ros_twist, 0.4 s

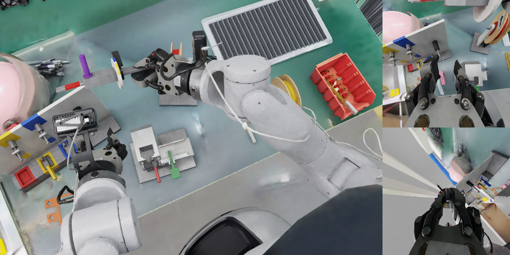R 520 -92 272, 81 43 -40, -55 32 -77, 7. L 459 55 240, 72 -25 -64, -39 -92 -8, 32. Camera 224 2 891, 20 -16 -97, -62 -78 0

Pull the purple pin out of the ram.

right_twist: {linear: {x: 0.000, y: 0.000, z: 0.000}, angular: {x: 0.00, y: 0.00, z: 0.00}}
right_gripper: {position: 0.000}
left_twist: {linear: {x: 0.081, y: -0.109, z: 0.209}, angular: {x: -0.05, y: -0.33, z: 0.00}}
left_gripper: {position: 0.032}
